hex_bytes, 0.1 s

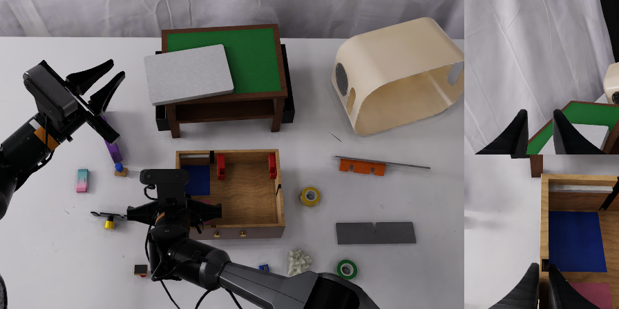R -103 895 362, -4 73 69, 100 3 4, 6. L -188 657 472, 68 -9 72, 71 32 -63, 19. Camera 972, 0 89 45, 100 0 0

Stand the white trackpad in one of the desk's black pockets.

8008008007FF801807FFF7EB7E87FB83A81A71FC0F
